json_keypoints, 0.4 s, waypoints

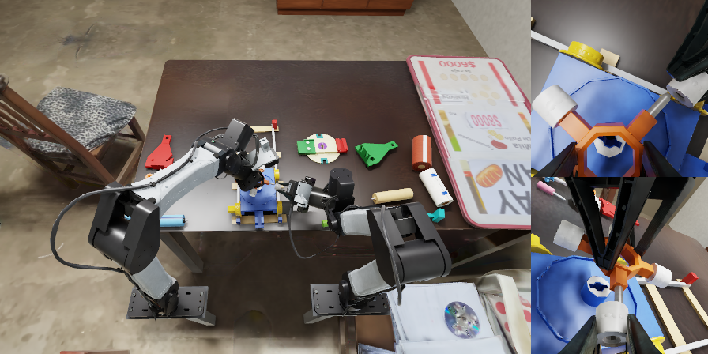R 297 -67 116, 42 88 -24, 82 -25 52, 18. L 324 4 126, 21 -45 -87, -89 -45 1, 39. Camera -98 -2 843, 51 -2 -86, -2 -100 2
{"right": {"points": [246.7, -172.8, 144.0, 280.8, -62.6, 105.7, 312.3, -72.2, 125.6]}, "left": {"points": [298.6, 57.2, 230.3, 297.6, -9.7, 126.4, 350.7, 17.0, 125.7]}}

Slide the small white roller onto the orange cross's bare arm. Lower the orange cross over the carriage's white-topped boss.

{"right": {"points": [249.8, -173.4, 144.4, 293.2, -66.2, 111.0, 309.5, -71.5, 121.2]}, "left": {"points": [297.8, 56.2, 230.6, 315.3, -1.0, 126.1, 333.0, 8.2, 126.0]}}
